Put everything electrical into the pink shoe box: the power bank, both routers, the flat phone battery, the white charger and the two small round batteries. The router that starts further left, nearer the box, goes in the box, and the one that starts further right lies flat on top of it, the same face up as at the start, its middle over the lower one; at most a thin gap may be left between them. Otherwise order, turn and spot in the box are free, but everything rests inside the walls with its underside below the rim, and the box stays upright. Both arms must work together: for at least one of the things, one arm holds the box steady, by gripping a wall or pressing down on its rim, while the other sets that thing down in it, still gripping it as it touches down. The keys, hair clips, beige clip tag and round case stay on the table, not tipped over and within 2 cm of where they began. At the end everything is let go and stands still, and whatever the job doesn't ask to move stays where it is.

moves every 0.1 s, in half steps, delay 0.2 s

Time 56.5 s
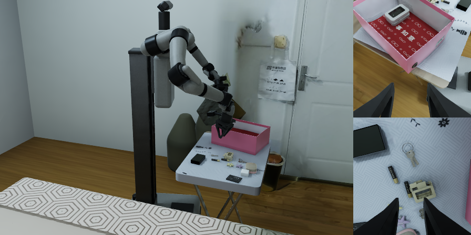C520 R552680663483598513559500581029e498584615 L570660772513562423401501484039e506565820

R475534475500464504500
R489526489502478504500
R500520504502490502500
R504524503
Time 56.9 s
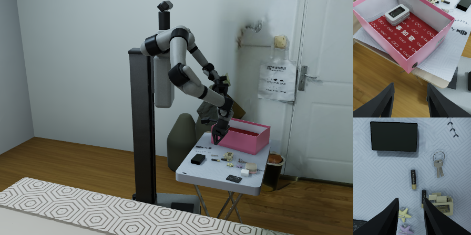C520 R546686657477597508538501592030e499585616 L570660772513562423401501484039e506565820

R498528500
R496524502500498500500
R498518502
R502516502502498500500
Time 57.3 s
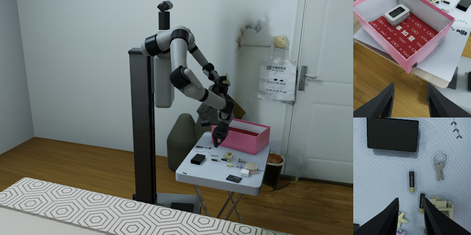C520 R546690657477597508537501593030e500588617 L570660772513562423401501484039e506565820

R500516500
R500518500
R498514502500498500500
R498508500
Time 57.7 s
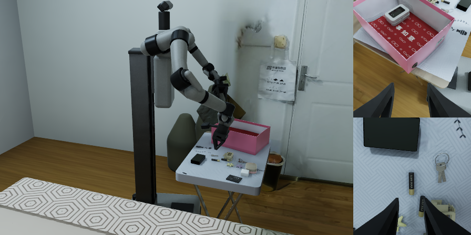C520 R547693657477597508536500593030e501590619 L570660772513562423401501484039e506565820

hold
hold
hold
R500526498
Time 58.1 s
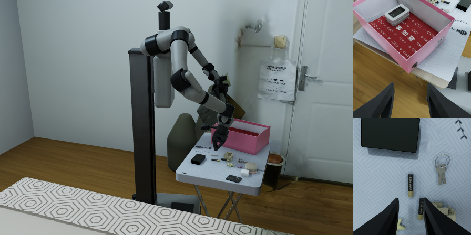C520 R547694657478597508535500594030e501592620 L570660772513562423401501484039e506565820

R500548498
R494558503
R493554511
R499544508
R501538506
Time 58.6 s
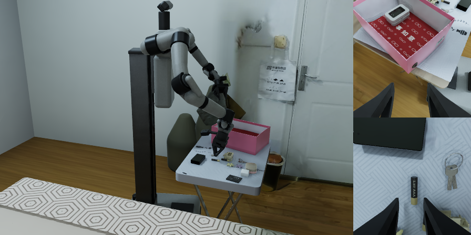C520 R546705656478597507535501594030e502598624 L570660772513562423401501484039e506565820

R501524506
R499514506
R500504504500500500470
R502502500500500500470
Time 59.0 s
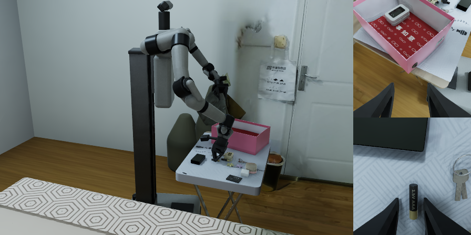C520 R546709657477597508535500594030e503601627 L570660772513562423401501484039e506565820

R500500500500500500483
R500500500500500500492
R500500500498500500492
R500500500498500500492
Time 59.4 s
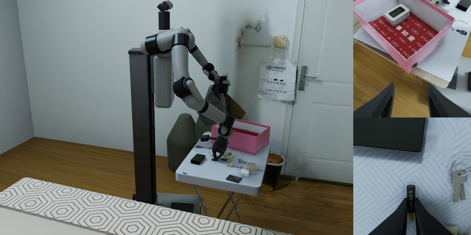C520 R546709657477597508535500594009e503600626 L570660772513562423401501484039e506565820

R500474500
R502448500
R502420500
R506410485
R504442485
R503480488
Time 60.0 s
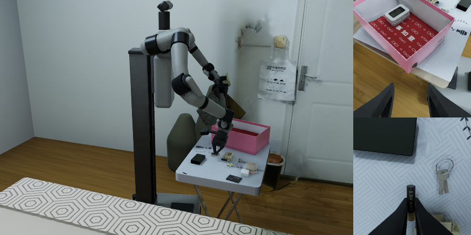C520 R546697659477597509534499594009e502595622 L570660772513562423401501484039e506565820

R495500493
R494502499
R496500500
hold
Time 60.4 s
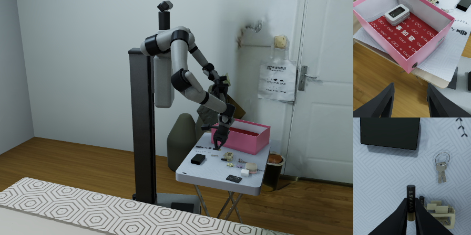C520 R547694657478597508534500594009e501591619 L570660772513562423401501484039e506565820

hold
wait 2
R513486521502516500492
R525474539500534500492
R533466552502538500492
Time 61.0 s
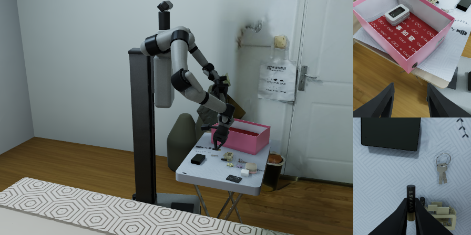C520 R548694658478597508539501592009e501591619 L570660772513562423401501484039e506565820

R532466550500538500492
R532466545500538500492
R532464548500538500492
R532466548500538500492
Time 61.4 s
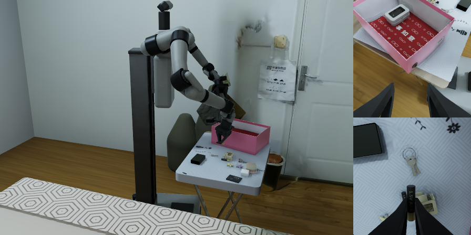C520 R555687669481597515563500577009e501591619 L570660772513562423401501484039e506565820

R530468551500538500492
R531470553502536500492
R534472560502536500492
R536476560502538500492
